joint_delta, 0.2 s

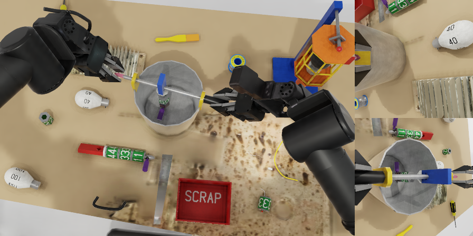R joints -32 -36 35 -109 -7 48 61, 463 -71 182, 13 70 -70, 98 -18 0, 20. L joints -76 48 -84 -79 -158 -13 70, 513 192 178, -8 -50 -86, 98 -18 1, 21. Camera 159 1 1087, 27 3 -96, 10 -99 0

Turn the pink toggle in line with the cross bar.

R500500500500500500500480 L498502501498501499501504
